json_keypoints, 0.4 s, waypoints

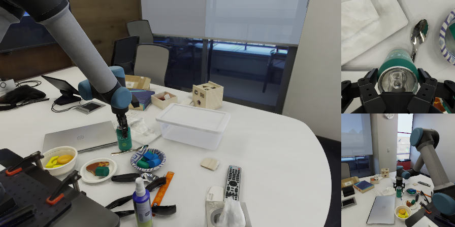R 574 29 93, 0 -1 -100, -60 -80 1, 68. Camera -69 -619 641, 76 46 -46, 51 -86 -2
{"arm": {"points": [574.8, 29.3, 213.4, 600.8, 63.9, 93.1, 548.2, -6.6, 93.6]}}

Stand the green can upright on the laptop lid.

{"arm": {"points": [574.9, 29.3, 218.4, 586.7, 44.9, 98.2, 562.4, 12.3, 98.5]}}
